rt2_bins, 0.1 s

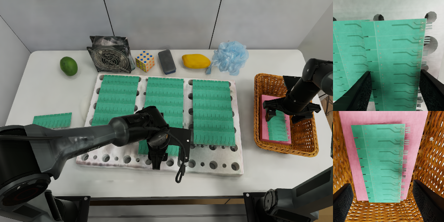R 275 -392 77, -12 -1 -99, -13 -99 2, 80. L 190 15 74, 9 -6 -99, -99 8 -10, 60. Camera -17 2 730, 45 -1 -89, -2 -100 0

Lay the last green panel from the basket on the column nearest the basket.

0 128 128 123 128 129 128 49 131 127 126 128 128 128 116
